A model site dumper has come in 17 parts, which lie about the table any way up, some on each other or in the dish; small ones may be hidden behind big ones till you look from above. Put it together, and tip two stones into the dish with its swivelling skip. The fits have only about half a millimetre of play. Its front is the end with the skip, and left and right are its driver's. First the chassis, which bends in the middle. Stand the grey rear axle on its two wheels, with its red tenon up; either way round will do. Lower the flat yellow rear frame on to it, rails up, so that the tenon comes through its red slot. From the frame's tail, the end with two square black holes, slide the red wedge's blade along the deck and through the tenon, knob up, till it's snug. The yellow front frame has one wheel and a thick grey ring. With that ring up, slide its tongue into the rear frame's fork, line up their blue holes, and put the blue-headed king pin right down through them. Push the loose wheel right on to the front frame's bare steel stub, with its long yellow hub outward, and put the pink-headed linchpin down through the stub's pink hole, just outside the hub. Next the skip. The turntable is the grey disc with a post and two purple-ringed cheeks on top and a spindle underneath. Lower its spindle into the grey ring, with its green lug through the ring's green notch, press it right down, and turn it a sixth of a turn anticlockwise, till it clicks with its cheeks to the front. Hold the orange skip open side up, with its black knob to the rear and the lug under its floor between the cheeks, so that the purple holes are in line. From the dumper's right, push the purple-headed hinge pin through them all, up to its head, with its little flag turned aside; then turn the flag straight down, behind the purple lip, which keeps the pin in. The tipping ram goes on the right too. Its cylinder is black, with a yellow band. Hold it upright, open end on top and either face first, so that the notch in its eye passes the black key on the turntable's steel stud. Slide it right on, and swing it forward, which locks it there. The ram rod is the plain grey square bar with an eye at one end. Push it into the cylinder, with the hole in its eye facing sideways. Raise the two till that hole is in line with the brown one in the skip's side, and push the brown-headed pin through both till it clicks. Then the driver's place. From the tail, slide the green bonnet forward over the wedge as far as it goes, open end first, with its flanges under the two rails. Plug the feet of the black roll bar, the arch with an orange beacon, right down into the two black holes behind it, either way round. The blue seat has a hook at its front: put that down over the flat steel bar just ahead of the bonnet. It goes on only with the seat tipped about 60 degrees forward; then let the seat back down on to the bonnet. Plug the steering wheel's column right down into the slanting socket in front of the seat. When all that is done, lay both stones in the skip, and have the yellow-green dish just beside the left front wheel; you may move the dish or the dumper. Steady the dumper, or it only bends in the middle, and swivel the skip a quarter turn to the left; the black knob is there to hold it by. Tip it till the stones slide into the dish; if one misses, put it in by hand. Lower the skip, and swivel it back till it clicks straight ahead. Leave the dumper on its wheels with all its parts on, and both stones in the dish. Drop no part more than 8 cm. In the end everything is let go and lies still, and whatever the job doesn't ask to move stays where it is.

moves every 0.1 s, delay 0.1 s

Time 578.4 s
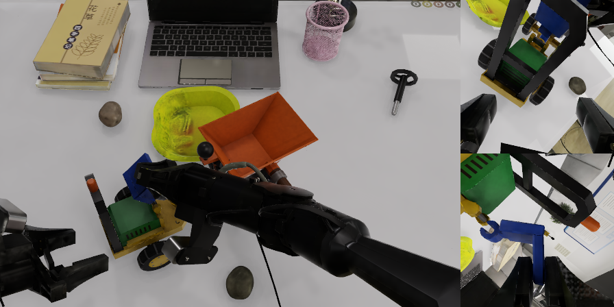C555 R471636336422538550443424469009 L451654316573549548567458439075

hold
hold
R499501499
R498503499499500500492
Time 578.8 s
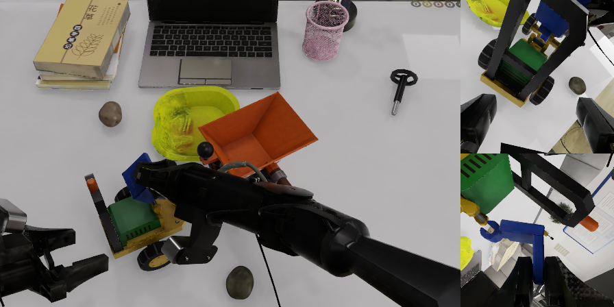C555 R471636336422537550443424468009 L451654316573549548567458439075

R498504499
R499505500498501500492
R499504500
R499503500
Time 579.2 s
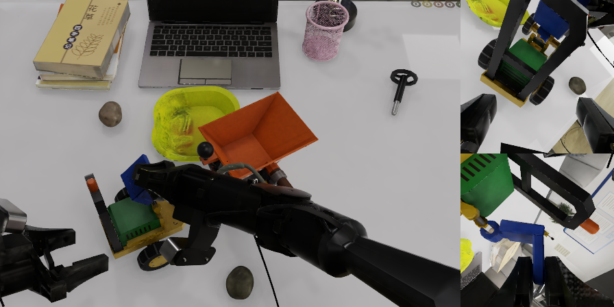C555 R470636336422538550444423469009 L451654316573549548567458439075

R500503500
R501503500
R501503500
R501503500
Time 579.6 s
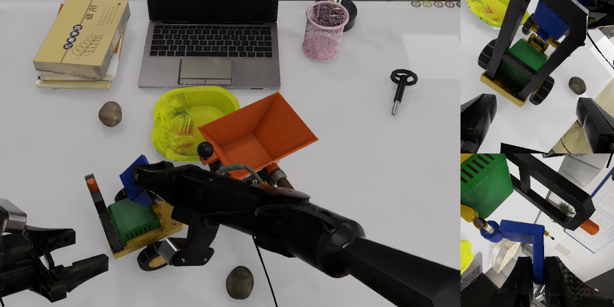C555 R470637336422537550444423470009 L451654316573549548567458439075

R501502500
R501502500
R501502500
R501502500
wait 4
R500502499499500500492
hold
R500502500
R500501500
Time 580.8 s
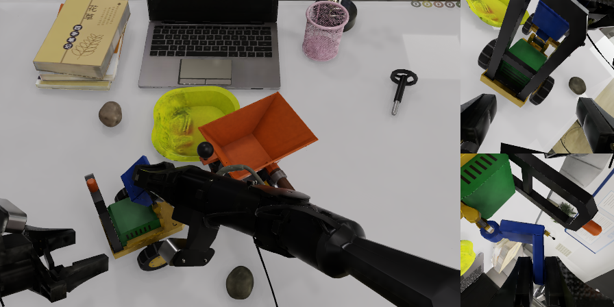C555 R470637336422538550443423470009 L451654316573549548567458439075

hold
hold
hold
hold
hold
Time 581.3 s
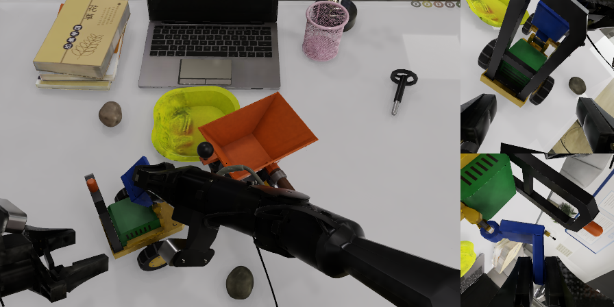C555 R470638336422538550443423471009 L451654316573549548567458439075

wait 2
R500501500
hold
R500503500
R500503500
R499505500
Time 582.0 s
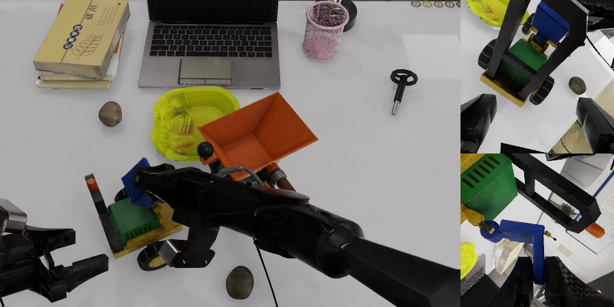C555 R470639335422539550443423471009 L451654316573549548567458439075

R499505500
R499506501
R500505501
R500503501
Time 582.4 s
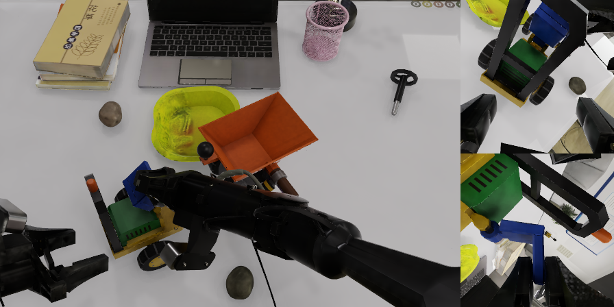C555 R470641336422539549443424471009 L451654316573549548567458439075

R499500500
hold
hold
R499498500
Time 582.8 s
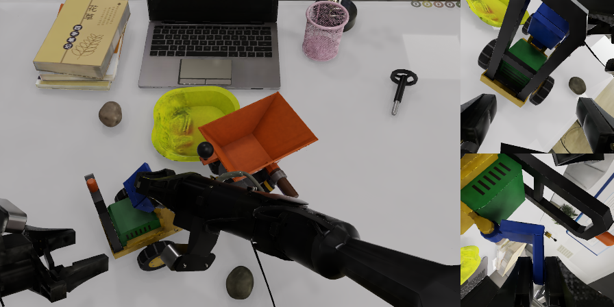C555 R470642336423539549443424471009 L451654316573549548567458439075

R499498500
R499498500
hold
hold
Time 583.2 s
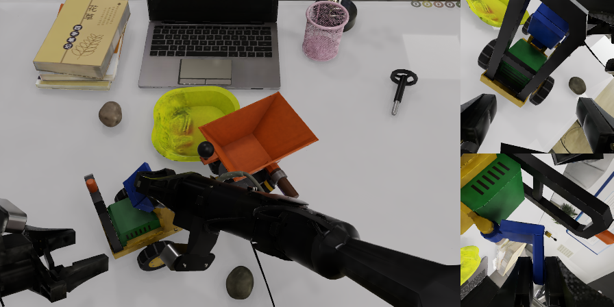C555 R470641336422539550443423471009 L451654316573549548567458439075

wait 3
R500502500501499499492
R499505500501499498492
R499505500
R500504500
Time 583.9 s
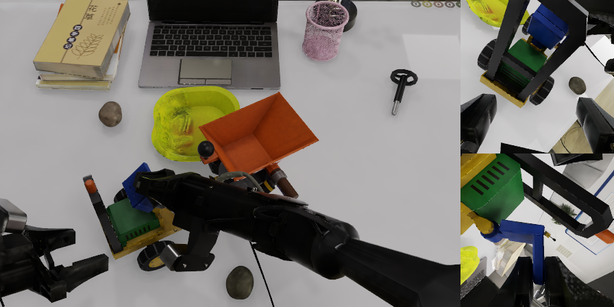C555 R470642336422539549443423470009 L451654316573549548567458439075

R500502501
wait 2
R499501500501500497492
R498501500502499496492
R497501500503499492492
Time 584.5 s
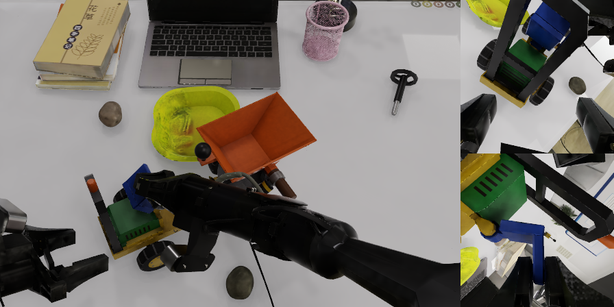C555 R470642335422539549443424470009 L451654316573549548567458439075

R495501499505499489492
R494502499506500486492
R495502498507501485492
R496503498508501484492
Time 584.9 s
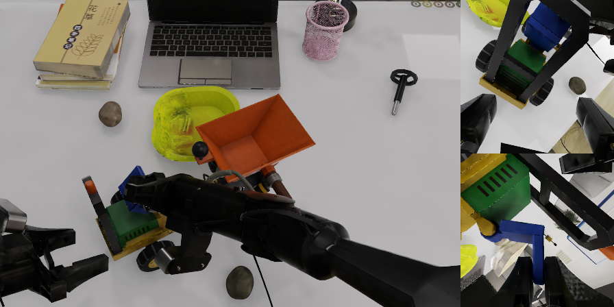C555 R468642335426545550436432465009 L451654316573549548567458439075

R496503498508501483492
R496504498508502483492
R497504499508502483492
R497505499508501482492
